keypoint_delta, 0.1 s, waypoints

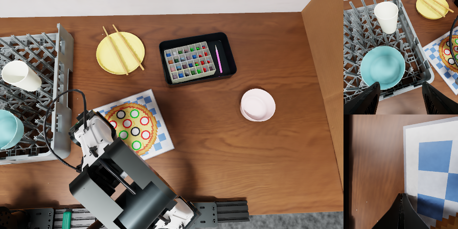R -165 685 -2, 0 88 -48, -30 46 84, 0. L -449 438 41, 15 71 69, 98 -1 -21, 49. Camera 699, 2 96 27, 100 -2 0

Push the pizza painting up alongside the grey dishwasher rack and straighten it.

R488498520489504507491502509 L501500500503502498494502500
